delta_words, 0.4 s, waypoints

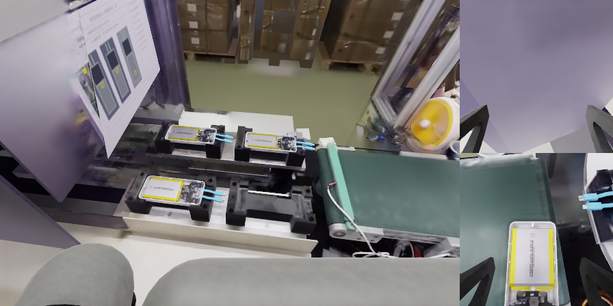R 796 414 226, 19 74 65, 96 -2 -26, 80. L -404 173 99, -25 32 91, -3 94 -34, 89. Base. Camera 676, 1 72 69, 100 -1 0

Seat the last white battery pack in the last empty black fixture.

R left 5 down 19 tipleft 1 close 1 L right 0 B500500500
